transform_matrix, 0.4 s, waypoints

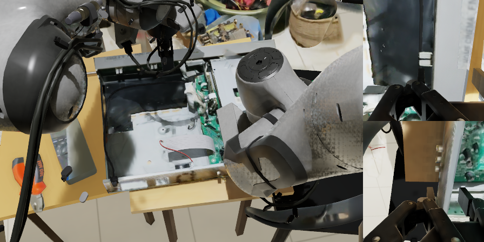R 405 -151 48, 4 -27 -96, 99 14 0, 40. L 670 108 46, -1 0 -100, 99 14 -1, 68. Camera -6 29 884, 51 4 -86, 1 -100 -4
right matrix: -0.134 0.990 0.036 0.405 0.953 0.138 -0.269 -0.151 -0.272 -0.001 -0.962 0.048; gripper: 0.040
left matrix: -0.141 0.990 -0.013 0.670 0.990 0.141 0.003 0.108 0.004 -0.012 -1.000 0.046; gripper: 0.068

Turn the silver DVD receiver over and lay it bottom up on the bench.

right matrix: -0.141 0.989 0.042 0.407 0.955 0.147 -0.259 -0.152 -0.263 0.004 -0.965 0.097; gripper: 0.039
left matrix: -0.150 0.989 -0.016 0.668 0.989 0.150 -0.010 0.111 -0.007 -0.017 -1.000 0.096
